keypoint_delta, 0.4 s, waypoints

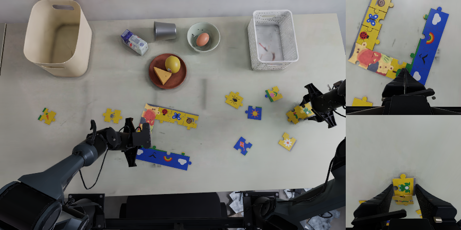R 510 812 191, -1 100 -3, 38 -3 -93, 53. L -113 820 71, 35 94 5, 10 1 -99, 0. Camera 834, 0 98 21, 100 0 0

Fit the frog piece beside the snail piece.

R522477520505499506503503514 L499503499498502496498502496
